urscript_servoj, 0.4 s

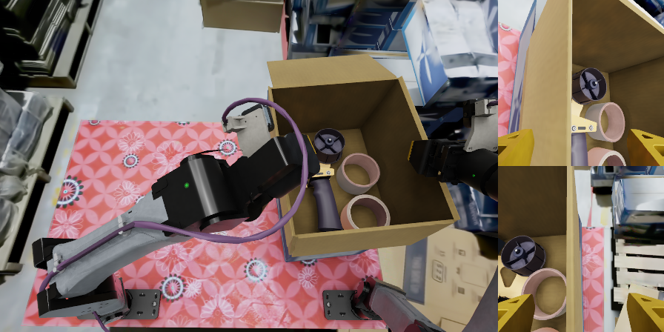R joints -20 68 104 -80 -21 -14, 254 -340 391, 75 10 -65, 7 -99 -8, 59. L joints -68 105 130 -68 -30 -74, 244 -72 379, 70 -40 -59, 6 -79 61, 59. Camera -7 2 850, 43 -2 -90, 0 -100 2
servoj([-0.3515, 1.1900, 1.8121, -1.3973, -0.3674, -0.2364]) # right
rq_move(92) # right
servoj([-1.1895, 1.8271, 2.2629, -1.1807, -0.5261, -1.2919]) # left
rq_move(93) # left

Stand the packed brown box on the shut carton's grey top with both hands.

servoj([-0.5216, 1.2348, 2.0757, -1.5953, -0.5457, -0.3342]) # right
rq_move(90) # right
servoj([-1.2460, 1.7741, 2.3550, -1.3537, -0.5908, -1.3048]) # left
rq_move(92) # left
